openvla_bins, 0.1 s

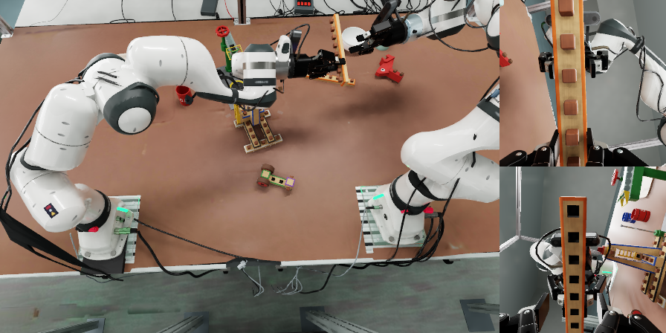R 358 -413 945, -94 31 -12, -5 23 97, 58. L 298 -337 922, 100 -5 7, 5 -21 -98, 32. Camera 1030, -1 -39 -92

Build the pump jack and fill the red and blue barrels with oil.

122 130 127 129 128 129 164 128 128 128 128 128 128 0
